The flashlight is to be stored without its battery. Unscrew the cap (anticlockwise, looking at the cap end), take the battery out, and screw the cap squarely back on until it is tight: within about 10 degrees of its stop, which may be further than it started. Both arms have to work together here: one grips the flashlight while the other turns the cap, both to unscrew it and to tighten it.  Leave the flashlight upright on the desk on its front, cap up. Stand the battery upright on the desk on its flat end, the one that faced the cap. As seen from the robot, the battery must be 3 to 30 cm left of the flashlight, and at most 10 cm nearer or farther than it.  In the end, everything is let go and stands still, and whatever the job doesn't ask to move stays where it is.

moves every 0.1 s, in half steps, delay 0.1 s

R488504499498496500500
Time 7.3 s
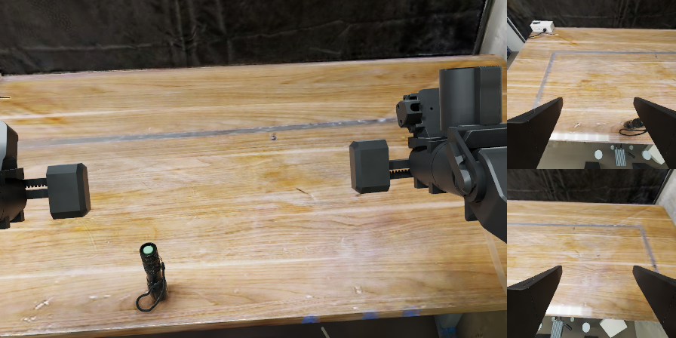C546 R552620373492563578599500511087 L428622362493565576600499510086

R478510498498494500500
R472510498498492500500
R472512499496492500500
R472510499496492500500
R474510498496492500500
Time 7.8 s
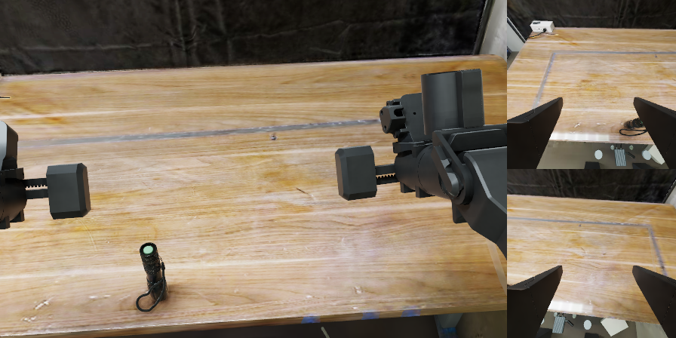C546 R546622373487565575599500517086 L428622362493565576600499510086

R474510498498492500500
R484508499
R484508501498494500500
R480508500496494500500
R472510499496492498500
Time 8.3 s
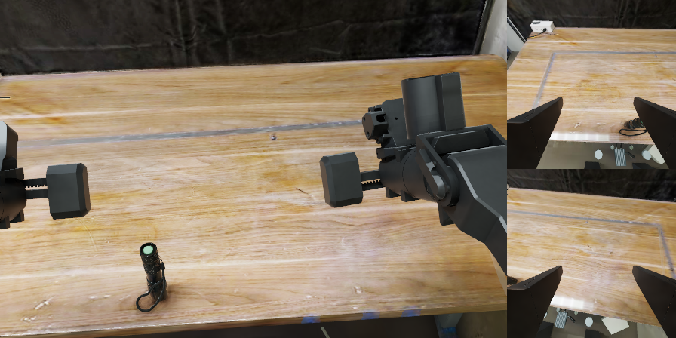C546 R541625372483566573598500522086 L428622362493565576600499510086

R472508499498492498500
R472508499498492500500
R472510499498492500500
R472512498496492500500
R484506499
